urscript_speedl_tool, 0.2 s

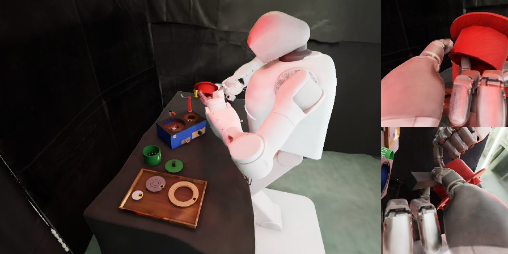R 115 567 1084, -27 11 -96, 90 -33 -29, 15, tips -42 -82 195, -40 -106 195, -24 -78 95, -3 -79 90, 15 -86 80. L 61 498 1014, -35 -41 84, 48 69 54, 25, tips -46 78 195, -46 113 195, -26 77 97, -6 78 92, 12 85 81. Camera 784, 0 58 82, 100 0 0

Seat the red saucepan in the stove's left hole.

speedl(in_tool([0.000, 0.000, 0.000, 0.00, 0.00, 0.00]), a=5) # right
rq_move(255) # right
set_thumb([0.000, 0.000, 0.000]) # right
set_index([0.000, 0.000, 0.000]) # right
set_middle([0.000, 0.000, 0.000]) # right
set_ring([0.000, 0.000, 0.000]) # right
set_little([0.000, 0.000, 0.000]) # right
speedl(in_tool([-0.002, 0.001, 0.018, 0.00, 0.00, 0.00]), a=5) # left
rq_move(191) # left
set_thumb([0.000, 0.000, 0.000]) # left
set_index([0.000, 0.000, 0.000]) # left
set_middle([0.000, 0.000, 0.000]) # left
set_ring([0.000, 0.000, 0.000]) # left
set_little([0.000, 0.000, 0.000]) # left
